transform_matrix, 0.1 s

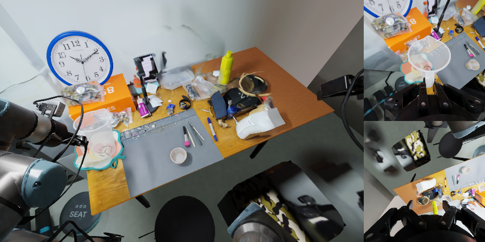R 375 -364 439, 48 -1 -88, -2 100 -2, 88. L 347 369 210, 27 -8 -96, -15 -99 4, 20. Camera 71 -4 750, 58 3 -82, 4 -100 -2
right matrix: -0.877 -0.022 0.479 0.375 -0.031 0.999 -0.011 -0.364 -0.479 -0.024 -0.878 0.439; gripper: 0.088
left matrix: 0.950 -0.150 0.274 0.347 -0.132 -0.988 -0.084 0.369 0.283 0.044 -0.958 0.210; gripper: 0.020

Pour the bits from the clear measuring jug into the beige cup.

left matrix: 0.991 -0.109 0.081 0.341 -0.105 -0.993 -0.052 0.334 0.086 0.043 -0.995 0.248; gripper: 0.000
